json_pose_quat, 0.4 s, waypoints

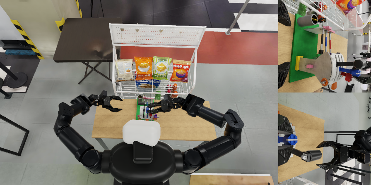R 396 -54 229, 2 87 -49, 100 1 4, 22. L 475 141 138, 5 -88 -47, -100 -5 0, 80. Camera -112 20 1347, 50 -1 -86, 0 -100 1
{"right": {"position": [0.396, -0.054, 0.229], "rotation": [0.343, -0.601, -0.621, -0.368], "gripper": 0.022}, "left": {"position": [0.475, 0.141, 0.138], "rotation": [0.355, 0.621, -0.590, 0.374], "gripper": 0.080}}

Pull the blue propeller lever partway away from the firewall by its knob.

{"right": {"position": [0.395, -0.054, 0.229], "gripper": 0.037}}
